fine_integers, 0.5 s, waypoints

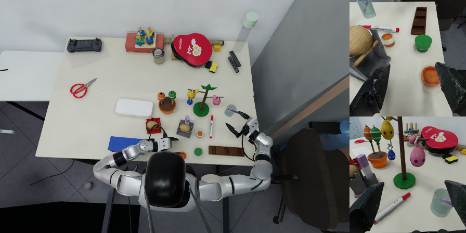R 324 -279 151, 69 71 -17, 72 -70 -1, 82. L 190 -18 76, 14 -91 -38, -99 -14 -3, 60. Camera -5 -18 1004, 35 2 -94, 6 -100 0
32363,-27859,15067,-19221,-8024,-16073,8246,19011,-1843,7605,16035,-14277,11057,5981

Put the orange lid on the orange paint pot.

32370,-27868,15046,-19220,-8021,-16073,8256,15426,-1414,4085,15953,-15739,9131,6027
